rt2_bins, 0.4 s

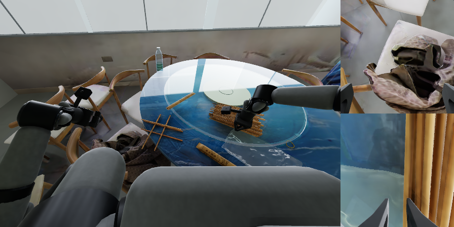R 428 -298 57, 1 0 -100, 86 -52 1, 17. L 419 420 164, 65 4 -76, -18 -96 -21, 89. Base. Camera 61 60 549, 70 0 -72, 0 -100 0

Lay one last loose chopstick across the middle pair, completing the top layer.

0 127 130 128 128 127 128 204 128 128 128 128 128 128 3 128 128 128
